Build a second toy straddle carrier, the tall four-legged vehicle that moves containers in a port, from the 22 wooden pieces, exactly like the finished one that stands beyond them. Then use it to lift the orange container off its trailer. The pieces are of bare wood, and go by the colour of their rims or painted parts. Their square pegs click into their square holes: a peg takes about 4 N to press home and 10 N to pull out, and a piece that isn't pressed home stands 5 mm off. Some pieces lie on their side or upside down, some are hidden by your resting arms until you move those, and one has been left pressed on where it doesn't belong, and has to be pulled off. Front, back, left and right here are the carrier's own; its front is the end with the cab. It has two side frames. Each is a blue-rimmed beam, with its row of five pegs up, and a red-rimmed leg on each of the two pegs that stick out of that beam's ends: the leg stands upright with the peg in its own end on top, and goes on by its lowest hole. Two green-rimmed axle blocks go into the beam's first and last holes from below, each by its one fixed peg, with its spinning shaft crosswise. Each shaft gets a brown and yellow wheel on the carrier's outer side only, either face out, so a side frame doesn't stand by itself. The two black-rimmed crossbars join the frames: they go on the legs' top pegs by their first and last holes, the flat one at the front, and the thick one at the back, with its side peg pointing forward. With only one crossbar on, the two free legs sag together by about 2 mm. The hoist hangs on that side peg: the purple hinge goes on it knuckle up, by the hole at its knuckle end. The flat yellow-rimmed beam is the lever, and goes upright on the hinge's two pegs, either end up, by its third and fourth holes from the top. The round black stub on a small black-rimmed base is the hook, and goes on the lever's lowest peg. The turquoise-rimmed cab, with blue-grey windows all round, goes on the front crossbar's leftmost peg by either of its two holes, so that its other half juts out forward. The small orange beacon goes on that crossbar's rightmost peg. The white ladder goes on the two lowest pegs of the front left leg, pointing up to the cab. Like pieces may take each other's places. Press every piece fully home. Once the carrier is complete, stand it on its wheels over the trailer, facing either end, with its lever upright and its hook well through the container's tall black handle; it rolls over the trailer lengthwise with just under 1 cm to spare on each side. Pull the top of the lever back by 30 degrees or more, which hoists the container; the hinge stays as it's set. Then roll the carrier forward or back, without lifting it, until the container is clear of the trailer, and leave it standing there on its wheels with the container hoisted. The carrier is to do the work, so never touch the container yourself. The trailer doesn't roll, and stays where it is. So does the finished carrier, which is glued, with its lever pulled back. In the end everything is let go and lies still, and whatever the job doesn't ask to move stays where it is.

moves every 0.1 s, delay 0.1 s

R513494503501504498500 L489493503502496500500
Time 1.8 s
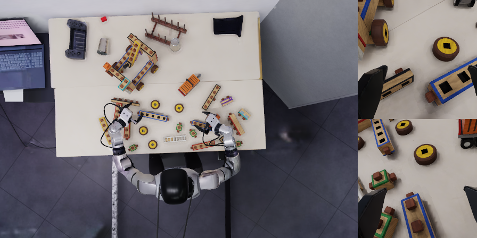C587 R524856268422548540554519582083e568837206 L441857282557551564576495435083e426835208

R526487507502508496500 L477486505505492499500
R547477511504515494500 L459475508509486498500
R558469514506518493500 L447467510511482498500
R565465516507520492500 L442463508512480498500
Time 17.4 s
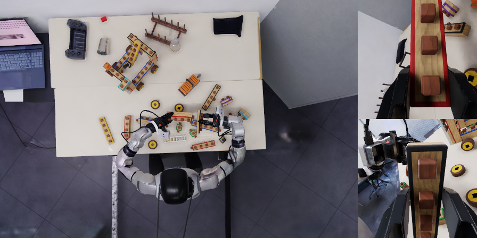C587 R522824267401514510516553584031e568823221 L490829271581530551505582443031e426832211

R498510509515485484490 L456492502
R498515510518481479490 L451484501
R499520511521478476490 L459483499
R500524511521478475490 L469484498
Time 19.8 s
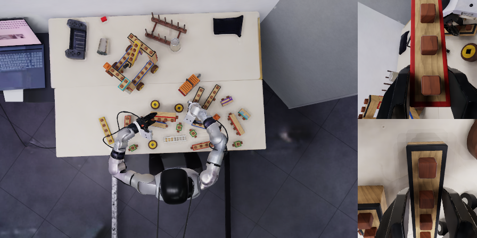C587 R518872288499597524409489541031e543807243 L471824271580530551505582443031e420827205

R500500505
R500499504
R500499503
R500499503
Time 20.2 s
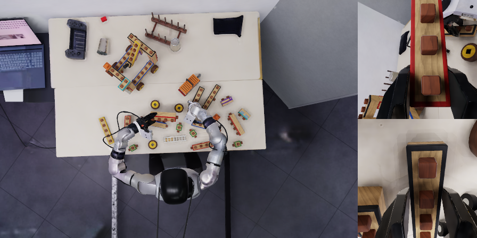C587 R518872288498597524409489541031e542807243 L471824271580530551505582443031e420827205

R499499503
R500498503
R500498503
R499498502
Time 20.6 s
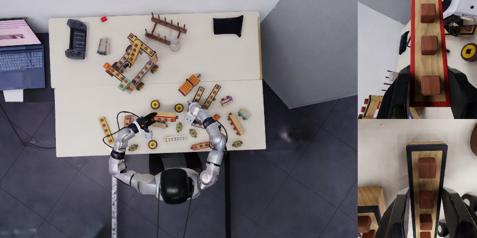C587 R518873289499597525409489540031e542807243 L471824271580530551505582443031e420827205

R499498502
hold
hold
hold
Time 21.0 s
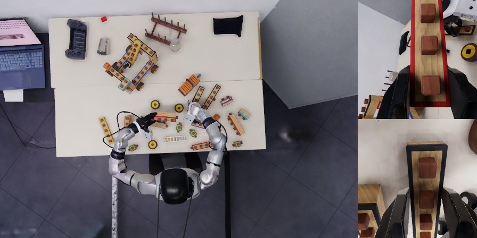C587 R518872289499597525409489540032e542807243 L471824271580530551505582443031e420827205

hold
R500500500500500500522
R500500500500500500522
R500500500500500500518
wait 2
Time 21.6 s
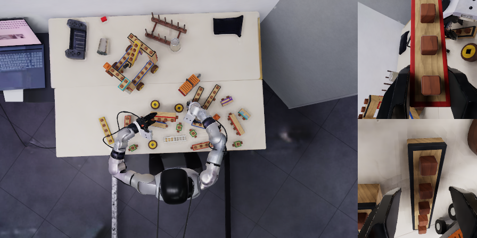C587 R518872289499597525409489540052e542807243 L471824271580530551505582443031e420827205

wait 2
R500493497 L505499494506504502490
R500485495 L510498489512509505490
R499476490497501501500 L517496480520516509490
R497471487495502503500 L523495474526521510490
